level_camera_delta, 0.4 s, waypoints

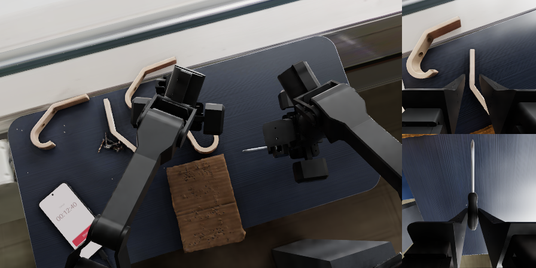R 196 854 191, -7 100 -2, -14 1 99, 15. L -44 865 264, 5 91 42, 100 -1 -9, 27. Camera 904, 0 97 24, 100 0 0

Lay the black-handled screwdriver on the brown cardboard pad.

R500478500500499500485 L500476500500500500519
